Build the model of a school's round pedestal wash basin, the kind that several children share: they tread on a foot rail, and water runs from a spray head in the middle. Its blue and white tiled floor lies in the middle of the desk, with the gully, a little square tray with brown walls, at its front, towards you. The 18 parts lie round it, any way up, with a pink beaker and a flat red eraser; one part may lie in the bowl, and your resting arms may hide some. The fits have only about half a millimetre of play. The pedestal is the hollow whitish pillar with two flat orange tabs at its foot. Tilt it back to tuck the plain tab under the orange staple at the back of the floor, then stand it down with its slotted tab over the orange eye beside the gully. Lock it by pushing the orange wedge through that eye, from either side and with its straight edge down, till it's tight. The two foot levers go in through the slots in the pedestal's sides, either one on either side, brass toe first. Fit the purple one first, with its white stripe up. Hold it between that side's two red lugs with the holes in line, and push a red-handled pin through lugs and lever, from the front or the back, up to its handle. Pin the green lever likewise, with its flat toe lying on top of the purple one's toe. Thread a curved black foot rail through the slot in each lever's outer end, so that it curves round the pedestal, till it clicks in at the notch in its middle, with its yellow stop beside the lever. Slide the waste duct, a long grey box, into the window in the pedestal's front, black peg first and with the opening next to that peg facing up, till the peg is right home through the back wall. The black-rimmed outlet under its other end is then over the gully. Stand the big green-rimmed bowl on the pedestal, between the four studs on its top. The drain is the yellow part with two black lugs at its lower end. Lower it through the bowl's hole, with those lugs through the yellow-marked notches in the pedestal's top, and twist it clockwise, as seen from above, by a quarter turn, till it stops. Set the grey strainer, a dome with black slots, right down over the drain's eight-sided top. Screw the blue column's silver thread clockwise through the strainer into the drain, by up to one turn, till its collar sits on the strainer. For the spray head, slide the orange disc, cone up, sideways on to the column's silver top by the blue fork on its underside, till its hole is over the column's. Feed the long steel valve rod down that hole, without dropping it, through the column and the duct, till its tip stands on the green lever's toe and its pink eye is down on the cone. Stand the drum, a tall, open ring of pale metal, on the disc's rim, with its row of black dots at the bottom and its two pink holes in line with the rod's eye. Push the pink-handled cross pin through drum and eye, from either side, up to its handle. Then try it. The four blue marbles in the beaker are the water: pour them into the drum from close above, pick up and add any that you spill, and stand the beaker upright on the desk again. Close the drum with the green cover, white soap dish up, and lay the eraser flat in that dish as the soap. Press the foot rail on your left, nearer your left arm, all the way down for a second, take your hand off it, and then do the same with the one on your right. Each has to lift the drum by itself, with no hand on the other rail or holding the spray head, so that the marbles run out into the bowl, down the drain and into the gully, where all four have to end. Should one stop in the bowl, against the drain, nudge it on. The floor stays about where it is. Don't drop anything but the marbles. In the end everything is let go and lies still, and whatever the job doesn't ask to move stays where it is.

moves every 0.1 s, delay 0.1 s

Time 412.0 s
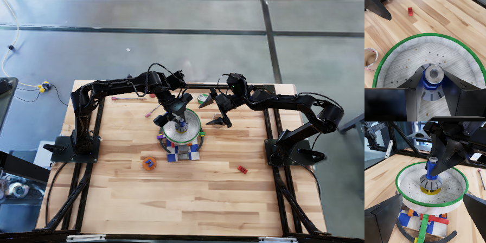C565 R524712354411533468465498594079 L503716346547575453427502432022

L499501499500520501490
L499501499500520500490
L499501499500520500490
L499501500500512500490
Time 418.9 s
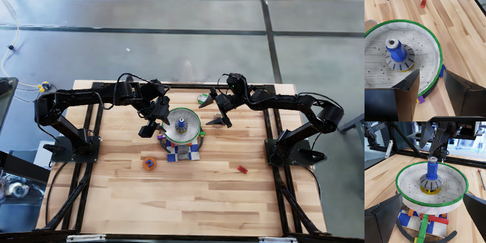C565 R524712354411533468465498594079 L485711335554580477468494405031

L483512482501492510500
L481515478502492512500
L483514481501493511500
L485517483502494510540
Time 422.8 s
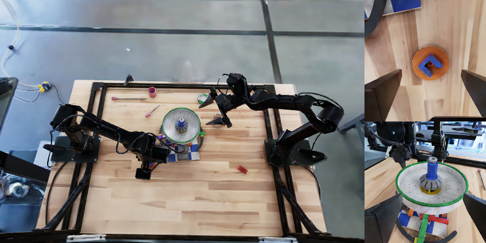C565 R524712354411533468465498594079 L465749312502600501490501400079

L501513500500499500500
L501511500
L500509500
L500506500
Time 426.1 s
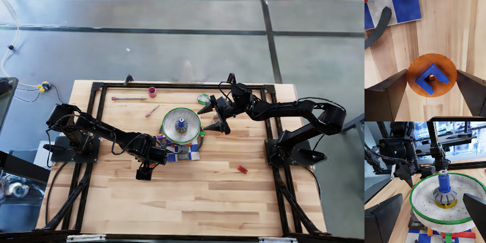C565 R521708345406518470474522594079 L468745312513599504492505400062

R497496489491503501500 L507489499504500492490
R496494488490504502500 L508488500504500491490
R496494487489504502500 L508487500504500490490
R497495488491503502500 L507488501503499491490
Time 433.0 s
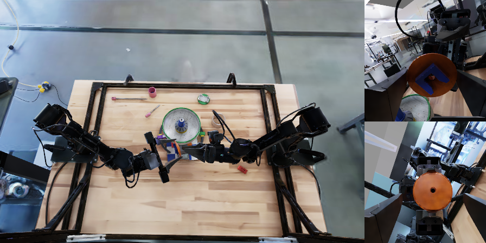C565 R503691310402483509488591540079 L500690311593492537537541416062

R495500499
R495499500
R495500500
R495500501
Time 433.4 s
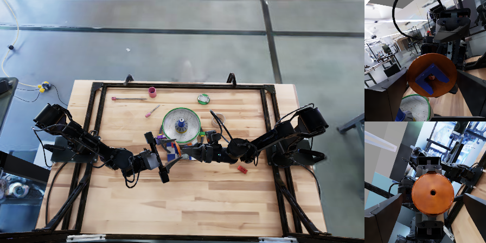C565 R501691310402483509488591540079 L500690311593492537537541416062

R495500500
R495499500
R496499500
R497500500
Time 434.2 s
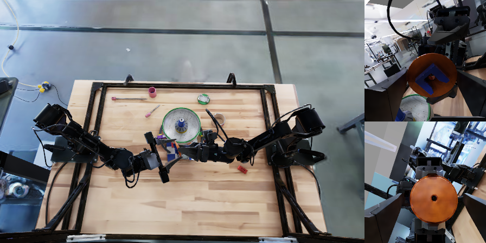C565 R498691311402483509488591540079 L500690311593492537537541416062

R495500500
R497500500
R499500500500500499460
R500501499500500499460
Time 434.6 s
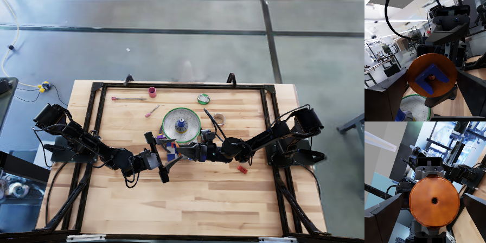C565 R496691311402484509489591540067 L500690311593492537537541416062

R500500500500500500460
R500501500500499500460
R500501500500499500460
R500500500500500500460
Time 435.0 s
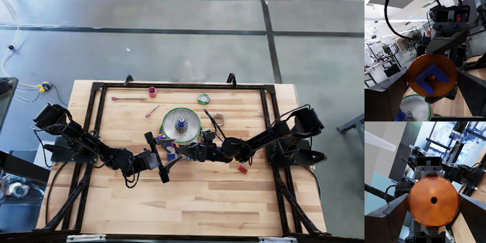C565 R496691311402484509489591540062 L500690311592492537537541416062

hold
hold
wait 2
L500499500500500500514
L500500500500500500509
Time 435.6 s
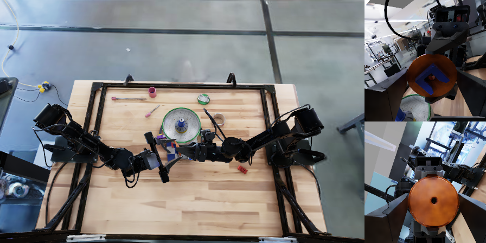C565 R496691311402484509489591540062 L500690311592492537537541416062

L500500500500500500507
hold
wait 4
L497500498
L494500497
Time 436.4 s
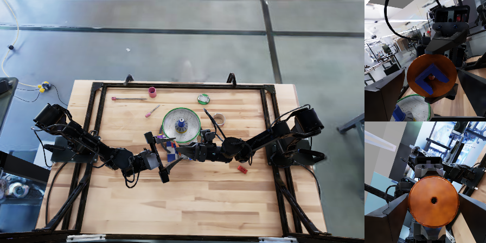C565 R496691311402484509489591540062 L500690310593492537537541416071

L489501495
L486502494
L486503495
L487501496
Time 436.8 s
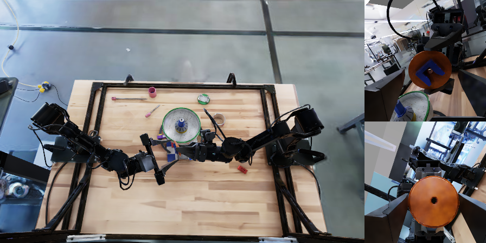C565 R496691311402484509489591540062 L495690308593492537536541416071

L489501495
L490501496
L494500498
L495500499
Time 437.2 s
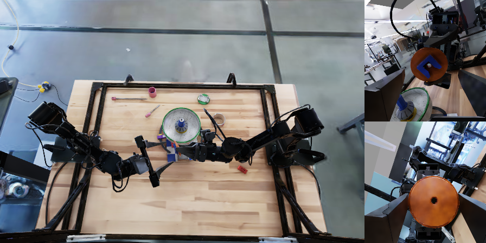C565 R496691311402484509489591540062 L491690307593492537537541416071

L495501498
L496501498
L496501498
L496501499
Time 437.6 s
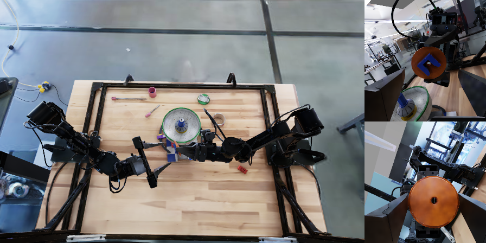C565 R496691311402484509489591540062 L489691306593492537537541416071

L496501499
L496500499
L496500498
L497500499
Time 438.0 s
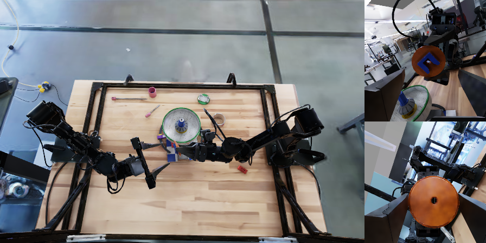C565 R496691311402484509489591540062 L488691306593492537537541416071

hold
hold
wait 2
R501500503502498497490 L498503504499502501500
R501500506505496495490 L497505508499504501500
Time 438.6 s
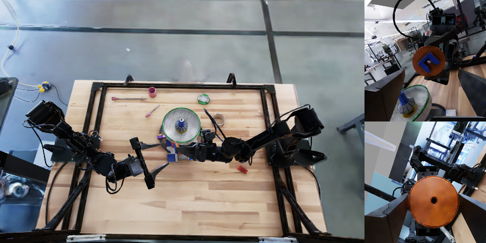C565 R496691311401485508489591541062 L487691306593493537536541416071

R500501507507496494490 L497508511498505501500
R500501507507497494490 L497508512498505500500
R500501507506497493490 L497508512498505501500
R499501507506497493490 L498508512498505501500
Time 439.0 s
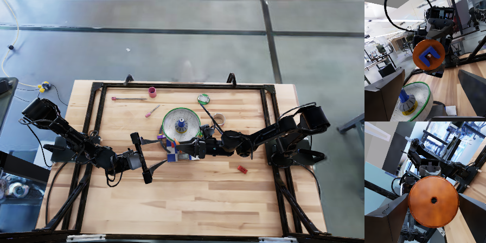C565 R497691314400494502496588548062 L486694311595495530530539413071

R499500504504497496490 L499505508498503501500
R499500503504498497490 L499505508498504501500
R498502505504498496490 L498506510498505500500
R498502504505498495490 L497508512498505501500
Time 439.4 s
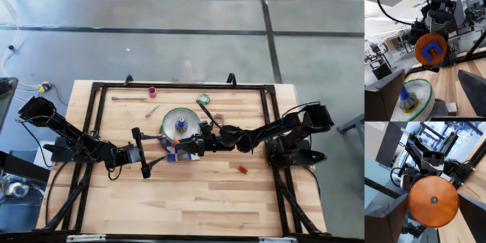C565 R496692316400501498500585552062 L485696315597497525524537410071

R498501505505498495490 L497507511497505501500
R498502504506498494490 L498506513497505501500
R498501503504499496490 L499506509498504501500
R499501503504499496490 L498506508499504500509
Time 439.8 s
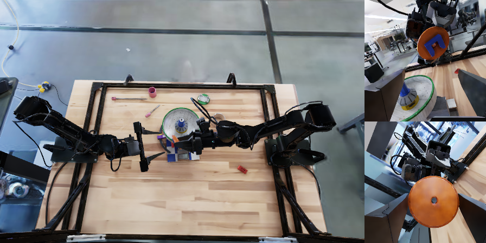C565 R496693318401509496505581558062 L485699319598499518517534408071

R498502505505498495490 L497507510498504500509
R497502506505498495490 L497507512498505501507
R497502505505498495490 L498507512497506501500
R497503505506498494490 L497508512497506501500
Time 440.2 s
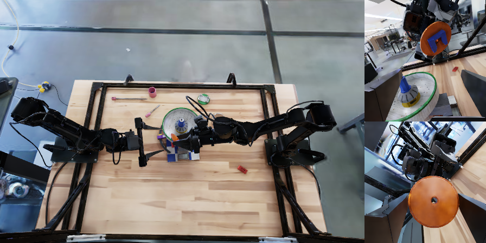C565 R495694320402516495509577563062 L484702324599501512512532406079

R497503505506498493490 L497508511498506501500
R498502505507498494490 L497508511498506501500
R497502506507498494490 L497508512498506501500
R497503507507498493490 L497507512497505501500
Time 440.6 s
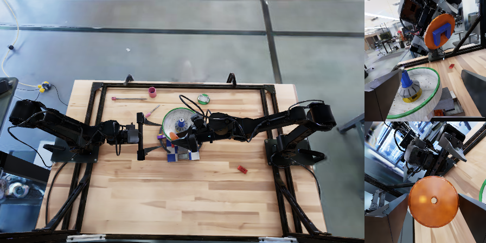C565 R494696322404526493514570570062 L483705329600502504504528404079

R498501504504499495490 L498505508498503501500
R498503505505498494490 L498505507498504501500
R497503507507497493490 L497506510498505501500
R497504509509497491490 L496508512498506501500
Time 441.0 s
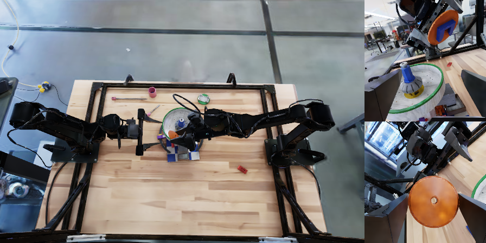C565 R493697324407536493519563575062 L482707333600504498498525403079

R497502506506498494490 L498506507499504501500
R498503507507497493490 L498505507498503501500
R497504510510496490490 L498506509498504501500
R498503509508497491490 L498505508498504500500
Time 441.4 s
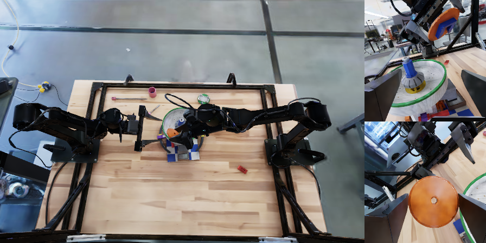C565 R493698328412548493522552582062 L481709337600505493492523403079

R499503508508496490490 L498504507499504500500
R498505511510495488490 L498506508498503501500
R499505514513493486490 L498505509498503501500
R500506513513493486490 L499504507499503501500
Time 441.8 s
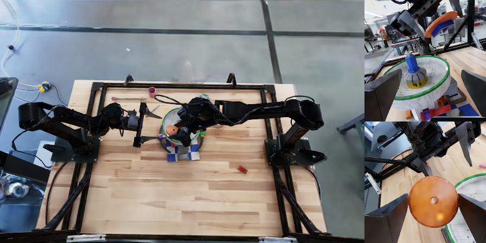C565 R492700332422563494524537590062 L480711340599506488487521403079

R500505513513493486490 L500502505
R500505512512494487490
R501503508508496491490
R500504507507497493490
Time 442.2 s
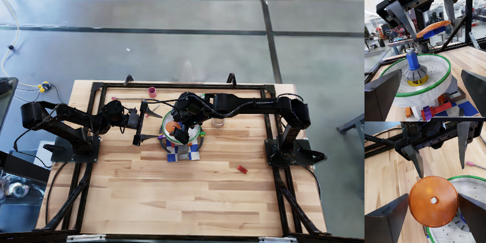C565 R493702336435576498520520596062 L480712341599506486486520403079

R500505507507496492490
R500505508508496492490
R500503506505497494490
R499503505504499496490
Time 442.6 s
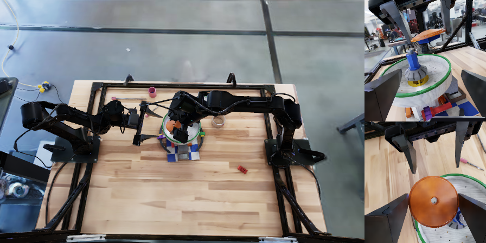C565 R493704339443582502517509598062 L480712341599506487486520403079

R498503505505499496490
R498504505505499496490
R498503504504499497490
R498504504504500497490
